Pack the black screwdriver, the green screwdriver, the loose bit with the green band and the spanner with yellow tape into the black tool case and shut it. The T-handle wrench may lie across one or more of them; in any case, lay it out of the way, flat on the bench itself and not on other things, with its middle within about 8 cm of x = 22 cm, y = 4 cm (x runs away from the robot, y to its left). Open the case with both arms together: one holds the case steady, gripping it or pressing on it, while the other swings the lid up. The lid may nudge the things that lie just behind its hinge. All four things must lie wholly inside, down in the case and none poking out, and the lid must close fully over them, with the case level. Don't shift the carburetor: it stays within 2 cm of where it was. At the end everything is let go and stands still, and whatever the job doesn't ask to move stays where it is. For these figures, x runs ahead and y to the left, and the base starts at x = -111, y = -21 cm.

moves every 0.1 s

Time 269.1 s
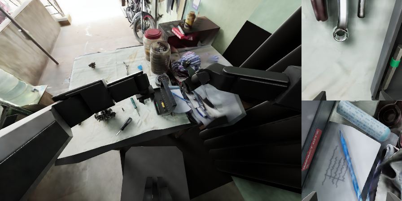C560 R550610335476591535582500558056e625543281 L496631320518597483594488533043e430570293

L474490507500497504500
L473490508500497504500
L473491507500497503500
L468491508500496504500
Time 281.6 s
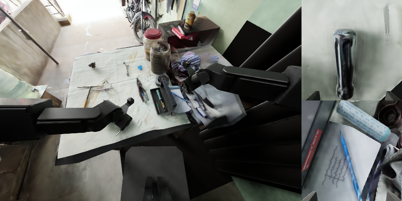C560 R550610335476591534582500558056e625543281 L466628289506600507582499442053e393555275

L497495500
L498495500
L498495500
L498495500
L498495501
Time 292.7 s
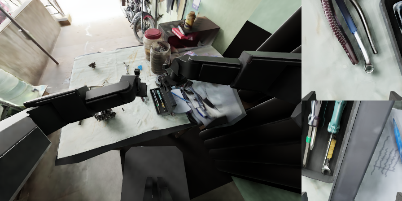C560 R531613331492600497585508552072e601543300 L484618327511594531599493488059e413567285

R501495505 L467488476507511501500
R500497503 L467489475506511501500
R499498502 L468487476507512501500
R499497502 L468488477506511501500
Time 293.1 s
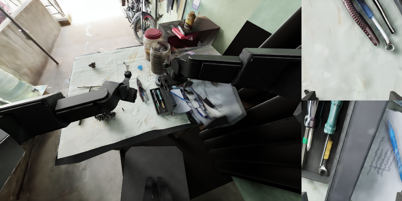C560 R531612331493600498585507552072e600541300 L474615321515591538596495473059e399563276

R499497502e496487505 L469488478505510500500
R498497502e496486505 L474489481505508500500
R501496504 L476490484504506500500e473485470
L482492486503506500500e479487474
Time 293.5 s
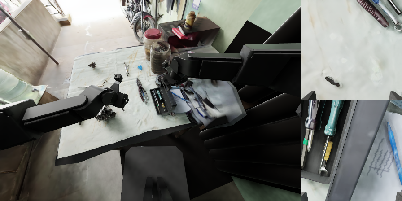C560 R531612332494600499585506552072e599538302 L464611314521588543592498460059e387556264

R500501498 L486494489502504500500
R500501498 L487494492502503500500
L489494492502503500500
Re498491503 L488497491501502501500
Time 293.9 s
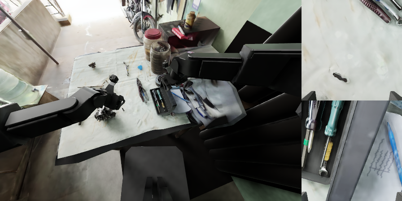C560 R531612331493600498585507552072e599538302 L460609313523586545590499456059e382553259

Re498491503 L490497492501502500500
R502496503 L491496492501502500500
R499496502 L489496492501502501500
R499498501 L491496492
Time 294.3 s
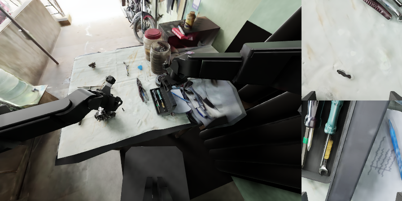C560 R531613331494600498585507552072e599536302 L457608311525585546588500453059e380551256

R499498501 L494497493
R499497501 L497498495
R499498500 L498498496
L497498496
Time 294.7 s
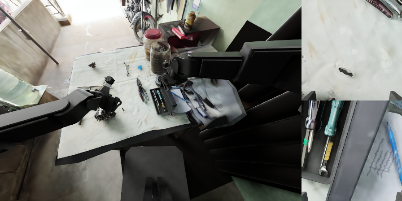C560 R531612332493600499585506552072e599536302 L457608311525585547588500453059e379550256

L497499496
L497499496
L498499497
L499498498
L500498499
